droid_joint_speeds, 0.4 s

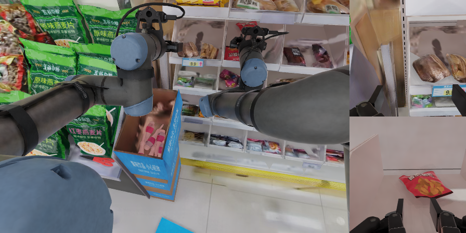R joints -65 -134 -95 32 64 7, 839 -172 48, 96 -4 -27, -4 -100 0, 35. L joints -89 -99 -116 0 85 3, 663 138 143, 82 -7 -57, -9 -100 0, 87. Camera 79 -2 609, 52 12 -84, 12 -99 -6

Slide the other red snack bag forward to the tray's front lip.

[-0.05, -0.11, 0.15, 0.07, 0.03, -0.06, 0.60, 0.00, 0.00, 0.00, 0.00, 0.00, 0.00, 0.00]
